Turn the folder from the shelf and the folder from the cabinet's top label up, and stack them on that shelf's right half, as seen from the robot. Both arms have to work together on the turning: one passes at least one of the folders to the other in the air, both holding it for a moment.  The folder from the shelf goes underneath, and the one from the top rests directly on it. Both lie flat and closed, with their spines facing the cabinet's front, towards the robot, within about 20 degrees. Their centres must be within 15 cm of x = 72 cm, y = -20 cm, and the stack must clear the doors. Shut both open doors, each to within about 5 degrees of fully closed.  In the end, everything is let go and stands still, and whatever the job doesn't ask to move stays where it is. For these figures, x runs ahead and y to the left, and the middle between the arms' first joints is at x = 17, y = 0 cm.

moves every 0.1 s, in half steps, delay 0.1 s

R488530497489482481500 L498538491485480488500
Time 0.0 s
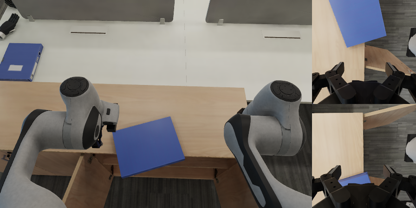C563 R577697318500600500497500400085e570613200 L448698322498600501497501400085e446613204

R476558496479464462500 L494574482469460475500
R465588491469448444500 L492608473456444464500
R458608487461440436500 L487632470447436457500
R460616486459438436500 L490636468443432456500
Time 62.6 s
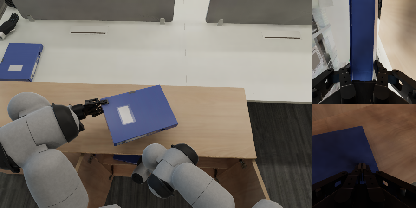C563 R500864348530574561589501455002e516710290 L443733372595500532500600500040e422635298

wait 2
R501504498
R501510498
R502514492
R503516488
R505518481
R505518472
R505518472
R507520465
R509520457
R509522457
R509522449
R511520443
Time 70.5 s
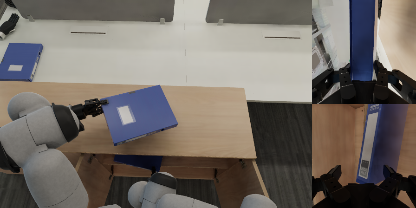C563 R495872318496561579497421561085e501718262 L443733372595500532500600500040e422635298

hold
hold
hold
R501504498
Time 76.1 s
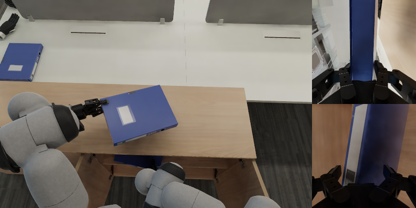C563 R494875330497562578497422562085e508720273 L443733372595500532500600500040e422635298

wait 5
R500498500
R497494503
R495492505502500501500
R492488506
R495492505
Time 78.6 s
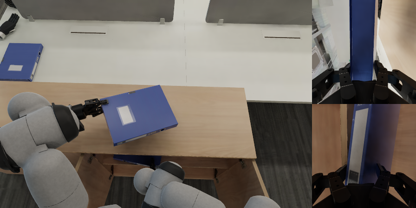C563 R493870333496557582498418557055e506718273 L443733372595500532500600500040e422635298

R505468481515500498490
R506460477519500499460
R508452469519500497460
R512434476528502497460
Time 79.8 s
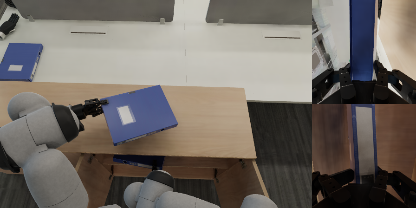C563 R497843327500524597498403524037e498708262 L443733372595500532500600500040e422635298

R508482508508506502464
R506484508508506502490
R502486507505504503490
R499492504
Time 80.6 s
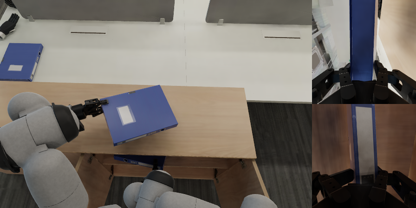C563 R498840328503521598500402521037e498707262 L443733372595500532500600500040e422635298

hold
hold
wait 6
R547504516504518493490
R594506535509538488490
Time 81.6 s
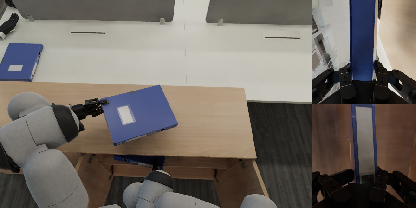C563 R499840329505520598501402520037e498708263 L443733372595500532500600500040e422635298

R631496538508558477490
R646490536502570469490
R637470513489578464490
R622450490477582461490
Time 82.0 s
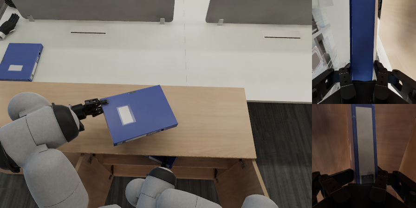C563 R521836333536513592494401516037e500706268 L443733372595500532500600500040e422635298

R595422459461578461490
R572398436450572460490
R555378417440562462490
R549368405431554462490
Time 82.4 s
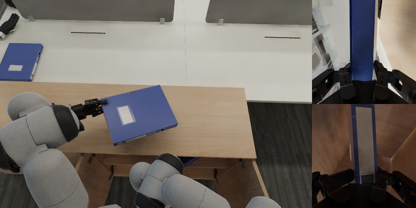C563 R535825325571515568484408537037e504696279 L443733372595500532500600500040e422635298

R543370404423542462490
R543376406417536462490
R542396418411524462490
R539412429408518464490
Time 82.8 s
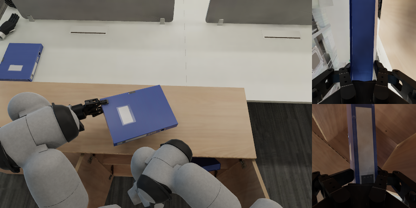C563 R541808310587520545479433571037e509679286 L443733372595500532500600500040e422635298

R531446452405506467490
R523472467405498469490e540464535
R511506488404486471490e530492528
R500528500406476474490
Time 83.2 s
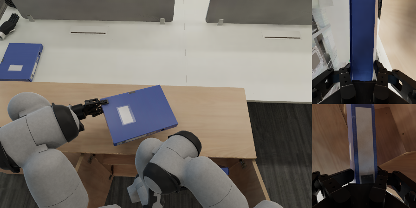C563 R546802304591521535470476593037e513672290 L443733372595500532500600500040e422635298

R488546515410466473490
R480562528414458474490
R475574541419448469490
R469582550422444465490
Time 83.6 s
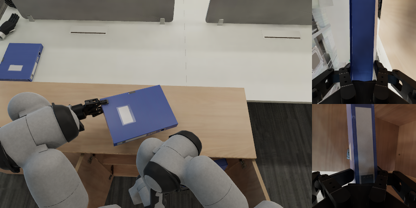C563 R546805305588523541454521586037e513675291 L443733372595500532500600500040e422635298

R461588556426440460490
R455592563430438457490
R454594567435436454490
R455594571440434451490
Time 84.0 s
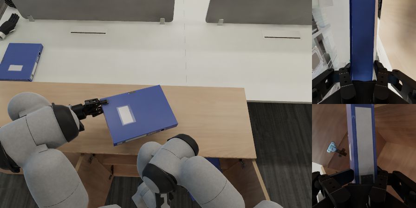C563 R542816311578524558441558556037e512683290 L443733372595500532500600500040e422635298

R457602571443432450490
R457608570443430448490
R458614566446430447490
R459618564448430445490
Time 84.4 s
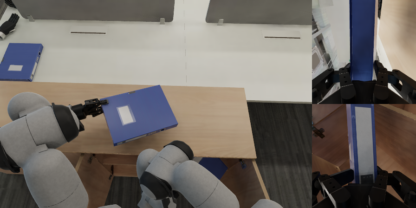C563 R538828320562525575446583517037e509693287 L443733372595500532500600500040e422635298

R458620559450430444490
R456622557453428442490e494590466
R453624552453426442490e497588464
R453626548455426443490
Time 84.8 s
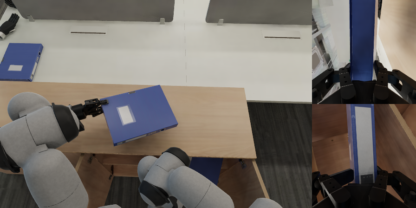C563 R535843327542530586471594481037e508704283 L443733372595500532500600500040e422635298

R460594533467444459490
R470564521482466475490
R477540510489482485490
R476528506492488492490
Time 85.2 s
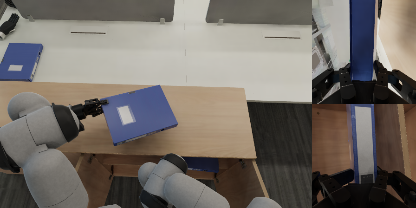C563 R533852331530534589491594467037e507710279 L443733372595500532500600500040e422635298

R478524507493490494490
R480524507493490494490
R486522505495492497490
R495518503497496497490
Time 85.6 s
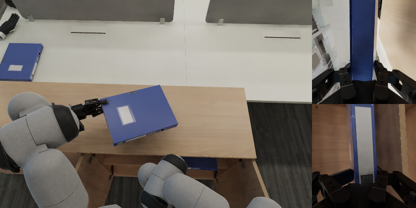C563 R529853331527536590495593465037e507711279 L443733372595500532500600500040e422635298

R502512501
R506506502
R503502503
R503498503
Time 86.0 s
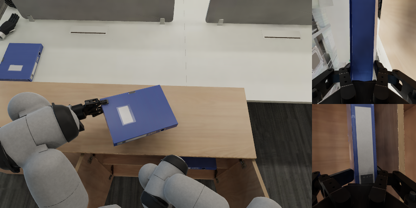C563 R530855331526536590496593464037e508713279 L443733372595500532500600500040e422635298

R501496502
hold
R499496498
R497496497
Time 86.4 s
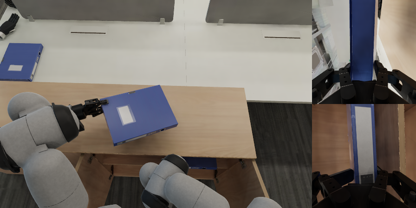C563 R530855332526536589495593464037e508713279 L443733372595500532500600500040e422635298

R497496497
R497496497
R497496497
R499496498
R498496499
R500494500
R500494500
R500496500
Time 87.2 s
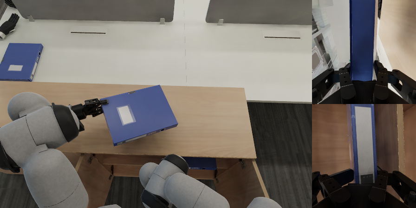C563 R529855332526536589495593464037e508713279 L443733372595500532500600500040e422635298

R502496499
R502496499
R504498499
R504506499
R504516499501498502490
R506524502
R506534502503496503490
R506548502497496505520
R505560503489498510520
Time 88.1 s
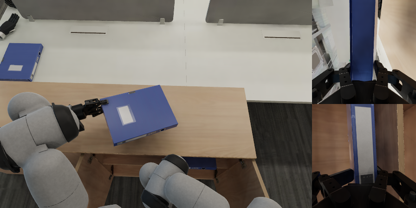C563 R530856331525537589496593463037e509713280 L443733372595500532500600500040e422635298

R505568505482500512530
R504570509478500513525
R506570510478502515522
R504570507476502514511
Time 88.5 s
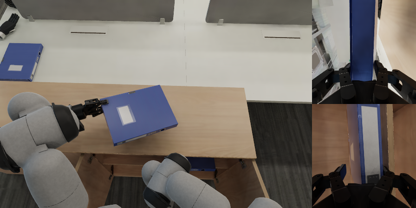C563 R530863331523547585493588454067e511714282 L443733372595500532500600500040e422635298

R503570505476502514518
R503572503476502514509
R501572502476502514508
R502574501476500514500
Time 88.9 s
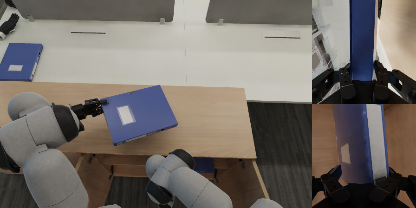C563 R530869331522558578489581443085e515715286 L443733372595500532500600500040e422635298

R502562501484500512500
R501548502492500508500
R502540499496502507500
R501536496497500505500
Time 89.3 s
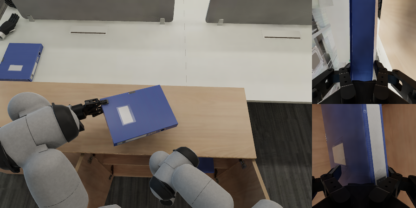C563 R530873332520563575487577438085e517716289 L443733372595500532500600500040e422635298

R495532472497500505500
R490532450497500505500
R483526431
R476522417
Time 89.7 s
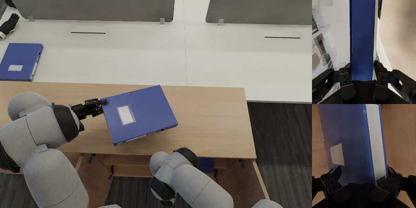C563 R530875328520565573486576436085e517717288 L443733372595500532500600500040e422635298

R474514415
R481508423
R488502433503504503500
R498502452504506501500
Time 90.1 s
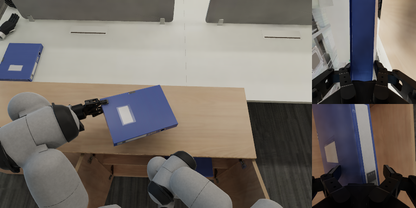C563 R526876318517566573487575436085e515718285 L443733372595500532500600500040e422635298

R501502457504506501500
R502502461504506501500
R503502464504506501500
R503502464504506501500
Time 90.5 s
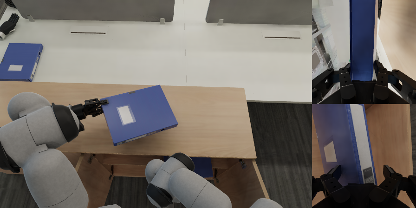C563 R525876314517566573487575436085e514718283 L443733372595500532500600500040e422635298

R503502464504506501500
R503502464504506501500
R503502464504506501500
R504502470504506501500
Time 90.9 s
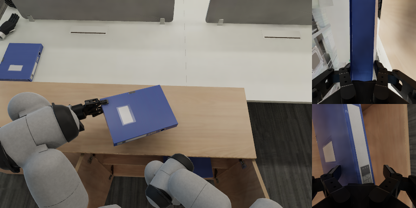C563 R524877311517566573487575435085e513718282 L443733372595500532500600500040e422635298

R506502477504506501500
R508502484506506502500
R510502486506506502500
R510502486506506502500
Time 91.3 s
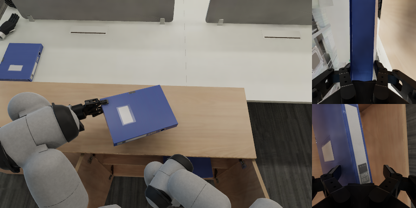C563 R523877310517566573486575435085e512718281 L443733372595500532500600500040e422635298

R510502486504506501500
R510502486504506499500
R506502491
R503502497
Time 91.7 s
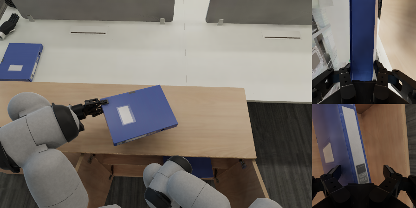C563 R525877308519565574485576437085e512719280 L443733372595500532500600500040e422635298

hold
R498502506
R498502506
R498502506
R498502506
R498502506
R499502504
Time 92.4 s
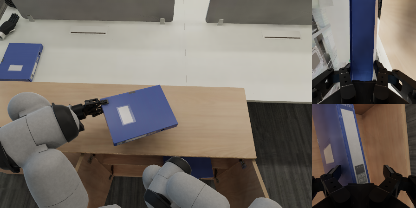C563 R524877308519564574484577438085e511719279 L443733372595500532500600500040e422635298

hold
hold
hold
hold
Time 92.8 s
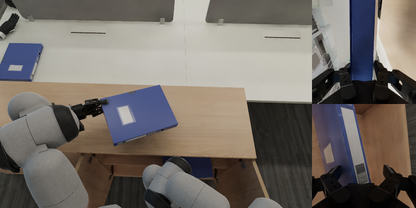C563 R524877308519564574484577438085e511719279 L443733372595500532500600500040e422635298

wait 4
R499492504502498499500
R500484508507498498500
R499474502509498496500
R500466494514498495500
R498452485514498495500
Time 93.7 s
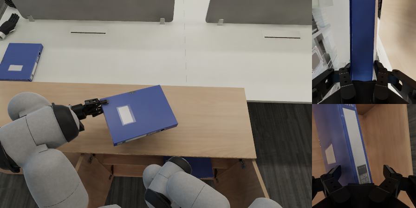C563 R525876309520562576484578440085e511719279 L443733372595500532500600500040e422635298

R499442479511496497500
R500432484509496498500
R502424494507496498500e459434483
R500426523e467434493
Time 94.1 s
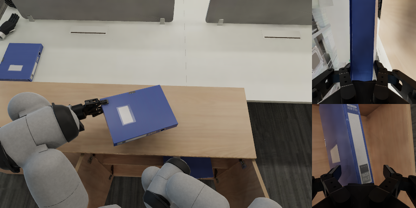C563 R526872307521559578486580442085e510718278 L443733372595500532500600500040e422635298

R503432546
R504446563
R510458567
R508466548
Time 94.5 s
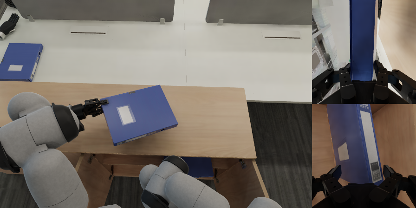C563 R526867315522557579487582444085e508714279 L443733372595500532500600500040e422635298

R508472541
R503478538
R500480539
R498482532499496504500
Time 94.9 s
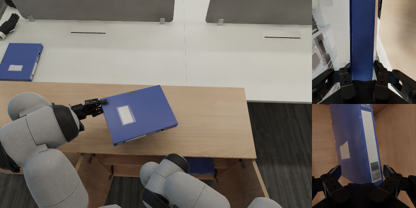C563 R528866320523557579487582445085e509713281 L443733372595500532500600500040e422635298

R494484531497496503500
R492484529497494503500
R492486529497494503500
R492484531497494503500
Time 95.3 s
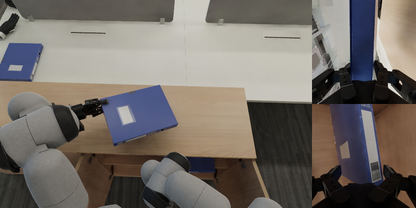C563 R528866323523557579486582445085e510712282 L443733372595500532500600500040e422635298

R492484531497494503500
R492484531498494501500
R492484525498494501500
R491486518498494501500
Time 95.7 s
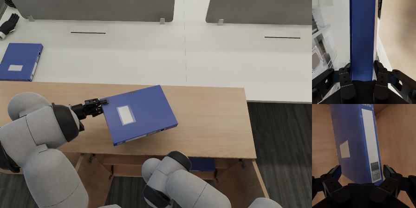C563 R528866326523557579486582445085e510712283 L443733372595500532500600500040e422635298

R490486514497492503500
R491486510499492504500
R491486510499494504500
R492484508499494504500
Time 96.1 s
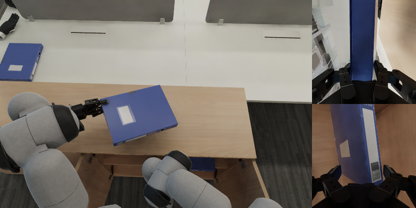C563 R528866327522557579486582444085e511712283 L443733372595500532500600500040e422635298

R494484507
R497486503
R502488499
R503492495
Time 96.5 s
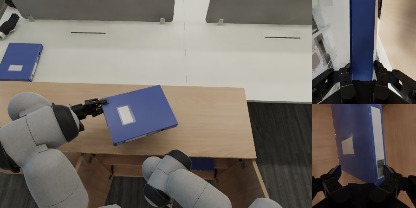C563 R527865328520558579487582444085e511711284 L443733372595500532500600500040e422635298

R503496495
R502500494
R501502498
hold
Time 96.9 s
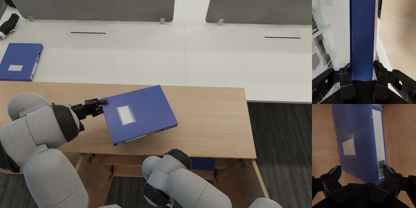C563 R528864328520558579486581444085e510709284 L443733372595500532500600500040e422635298

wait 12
R481454479500506500500
R462406457499512502500
R450356439498516501500
R451316427499516502500
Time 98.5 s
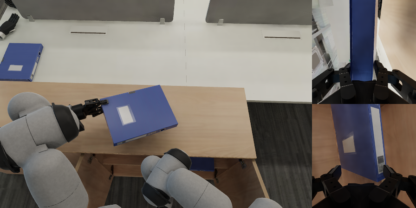C563 R522859325521560578482580443085e508702283 L443733372595500532500600500040e422635298

R457292425500512500500e461292461
R471284427501508498500e472286449
R483284430505502497500
R488288433505500497500
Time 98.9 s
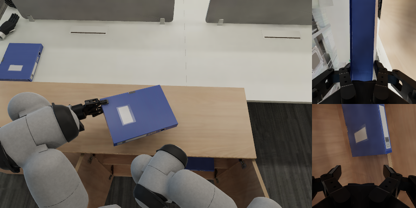C563 R512833316520561577479579443085e504678278 L443733372595500532500600500040e422635298

R491290440509494498500
R490290450513490499500
R486290467521486497500
R480290480526484496500
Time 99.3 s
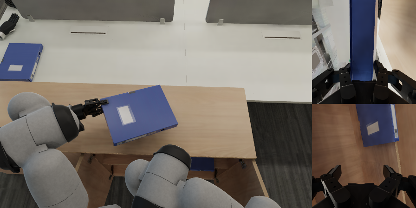C563 R505806309513557581479581446085e506653269 L443733372595500532500600500040e422635298

R469294498534482496500
R460300510538480495500
R451306520543482495500
R446314525547484494500
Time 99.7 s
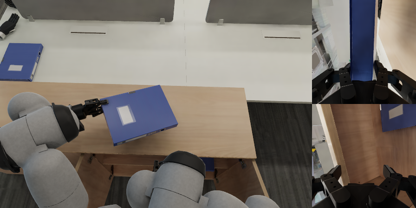C563 R495779311501542591483590459085e513636259 L443733372595500532500600500040e422635298

R440320524550486492500e544434433
R438326523551488493500
R437330519551490493500
R437330519551494495500
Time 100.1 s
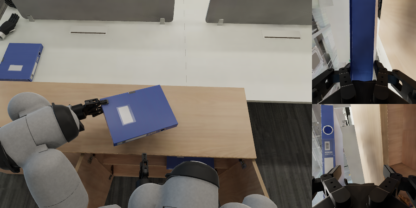C563 R481753315490517598485597482085e518627251 L443733372595500532500600500040e422635298

R464380513534498494500
R485430509520502493500
R506470508508506492500
R516486508504506491500
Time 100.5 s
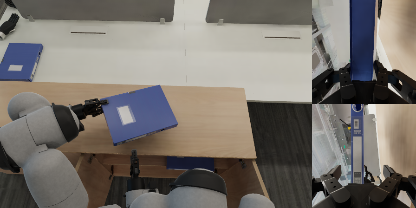C563 R474739316487503599484599495085e521624247 L443733372595500532500600500040e422635298

R517490506504506491500
R517490506504506493500
R514492504503506495500
R513494499501504496500
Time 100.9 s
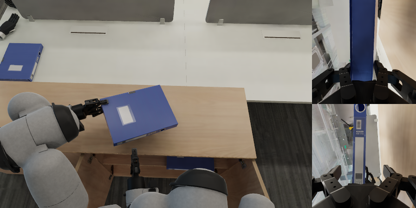C563 R475739317488502599487599496085e521624247 L443733372595500532500600500040e422635298

R511496497
R507496496
R505496497
R504496499
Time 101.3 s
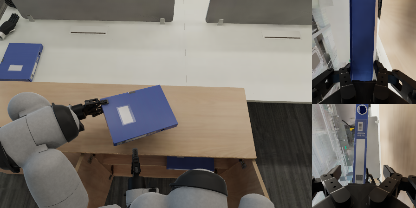C563 R476738317489502599488599497085e521624247 L443733372595500532500600500040e422635298

R504496499
R504498499
hold
hold
